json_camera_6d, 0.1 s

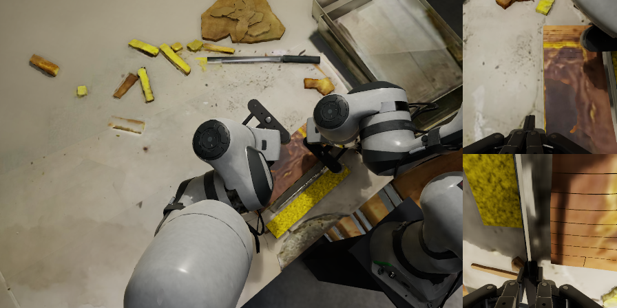R 344 -32 972, 43 14 89, -61 -68 40, 17. L 76 -13 904, 32 3 95, 65 72 -24, 0. Camera 943, 0 -31 -95
{"right": {"position": [0.344, -0.032, 0.972], "rotation": [-0.665, 0.717, 0.208, -0.609, -0.683, 0.404], "gripper": 0.017}, "left": {"position": [0.076, -0.013, 0.904], "rotation": [0.691, -0.691, -0.213, 0.649, 0.722, -0.239], "gripper": 0.000}}

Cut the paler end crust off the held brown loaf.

{"right": {"position": [0.350, -0.048, 0.939], "rotation": [-0.666, 0.716, 0.210, -0.608, -0.684, 0.404], "gripper": 0.000}, "left": {"position": [0.076, -0.013, 0.904], "rotation": [0.691, -0.690, -0.215, 0.648, 0.723, -0.240], "gripper": 0.000}}
